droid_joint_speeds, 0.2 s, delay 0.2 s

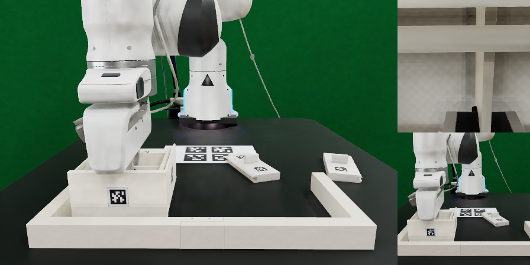R joints -22 35 10 -120 -11 154 -50, 559 -114 50, -2 2 -100, -100 1 2, 3. Camera 999 -6 214, -97 -2 -23, -2 100 0

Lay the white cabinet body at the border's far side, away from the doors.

[0.00, 0.07, -0.01, 0.02, 0.00, 0.05, 0.01, 1.00]
